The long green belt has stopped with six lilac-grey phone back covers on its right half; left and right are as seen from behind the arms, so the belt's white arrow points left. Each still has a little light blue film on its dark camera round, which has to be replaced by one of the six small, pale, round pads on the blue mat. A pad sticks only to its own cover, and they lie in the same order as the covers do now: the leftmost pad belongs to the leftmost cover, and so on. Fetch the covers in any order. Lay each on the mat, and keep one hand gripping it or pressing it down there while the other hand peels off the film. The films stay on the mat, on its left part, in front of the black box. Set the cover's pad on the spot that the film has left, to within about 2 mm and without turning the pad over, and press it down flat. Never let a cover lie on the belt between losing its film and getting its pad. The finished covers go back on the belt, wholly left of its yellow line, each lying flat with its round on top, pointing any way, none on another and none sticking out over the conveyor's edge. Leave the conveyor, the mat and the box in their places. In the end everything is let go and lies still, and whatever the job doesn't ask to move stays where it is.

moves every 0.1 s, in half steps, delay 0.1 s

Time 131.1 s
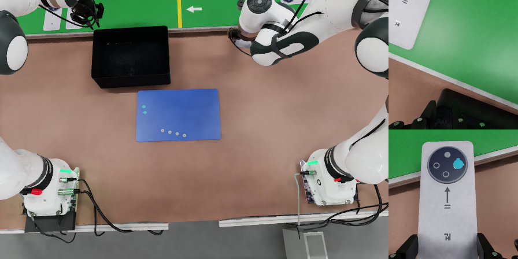C571 R555730425507594533599499483074e603593333 L399723441498600506590499543023e392597332

R469486410499446504490 L543486435503474505500
R473484411501446504490 L543484435503474503500
R473484413501444502490 L543484437505474504500
R474484414501444502490 L541484437505474504500
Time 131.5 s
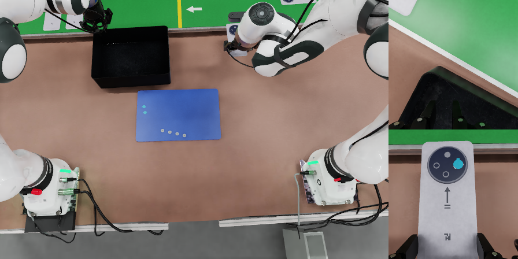C571 R548730415498594533600499510074e605591330 L408723433497600504584500554023e394595327

R476484414499446502490 L541486437505474504500
R476484414499446504490 L543486437503474503500
R476486414499446504490 L543486437505474504500
R476488416498448506490 L542486439505474504500
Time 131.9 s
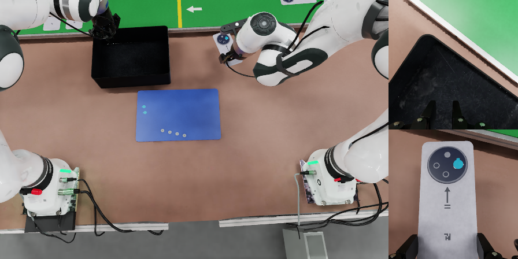C571 R541731405490595531593498537074e606590327 L417723425496600503576501565023e395593323

R478492417501450504490 L543486437505474504500
R477494419501450504490 L545486438504474501500
R479498419501452504490 L544486440504474501500e474476468
R479500421499452504490 L542486439504474501500
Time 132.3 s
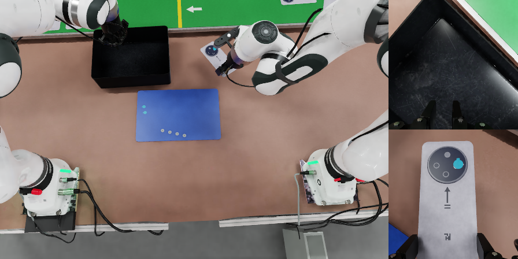C571 R535732394482595526579499561074e607589327 L427723417496600502568502574023e396592320

R480502424501452504490 L542486439504474501500
R481508428501452504490 L545486438504474501500
R480514430501452504490 L547486438504474501500
R480522430501454504490 L547486436504474501500
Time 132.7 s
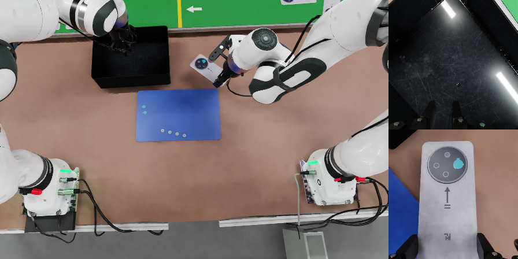C571 R529733384475595520561499579074e608589327 L435723409496600500557502582023e396591317

R475528433499454504490 L547488436504474501500
R473532432499454504490 L547488436504476501500
R471534434499452504490 L545488436504476501500
R469534433499452504490 L545486438504474501500
